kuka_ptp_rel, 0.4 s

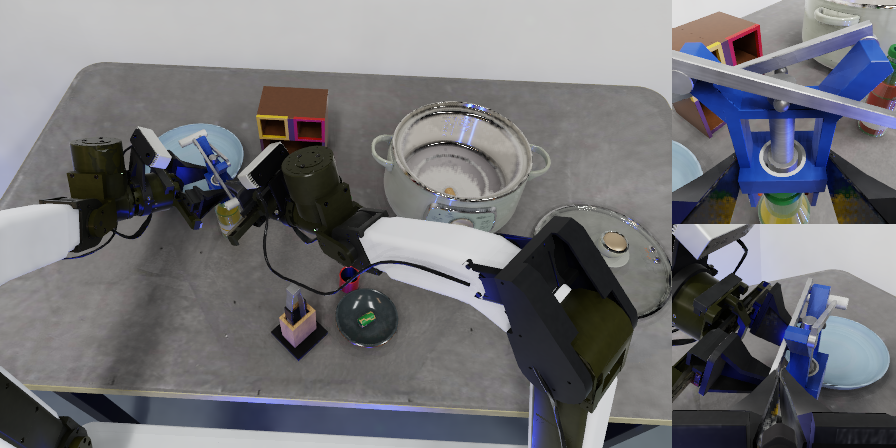R joints 46 109 73 19 -11 -3, 370 136 185, 48 82 -31, 86 -50 0, 0. L joints -1 94 49 12 44 26, 416 175 138, 58 -71 -40, -78 -63 -1, 46. Camera -78 -30 726, 58 2 -81, 5 -100 1

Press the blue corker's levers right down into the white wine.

R: PTP_REL {A1 -0.13, A2 0.55, A3 -0.28, A4 0.86, A5 -0.30, A6 -0.10}
L: GRIP(0.0)
